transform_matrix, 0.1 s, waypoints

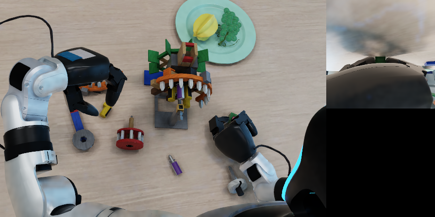R 300 -126 13, 73 -32 -61, 41 91 1, 18, tips -33 73 132, -34 96 125, -59 42 53. L 256 206 183, -50 -37 -78, 59 -81 0, 20, tips 24 69 118, 25 98 120, 54 44 49. Camera 6 210 728, 41 -20 -89, -6 -98 19
right matrix: -0.552 0.411 0.726 0.300 0.254 0.912 -0.323 -0.126 -0.795 0.006 -0.607 0.013; gripper: 0.018; thumb: -0.033 0.073 0.132; index: -0.034 0.096 0.125; middle: -0.059 0.042 0.053
left matrix: 0.628 0.592 -0.505 0.256 0.463 -0.806 -0.369 0.206 -0.625 -0.002 -0.781 0.183; gripper: 0.020; thumb: 0.024 0.069 0.118; index: 0.025 0.098 0.120; middle: 0.054 0.044 0.049

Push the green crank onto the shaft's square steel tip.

right matrix: -0.551 0.407 0.729 0.300 0.252 0.913 -0.319 -0.126 -0.796 0.008 -0.606 0.033; gripper: 0.000; thumb: -0.033 0.072 0.132; index: -0.034 0.097 0.125
left matrix: 0.628 0.592 -0.505 0.256 0.460 -0.806 -0.373 0.206 -0.628 0.002 -0.778 0.183; gripper: 0.026; thumb: 0.024 0.070 0.118; index: 0.024 0.097 0.120
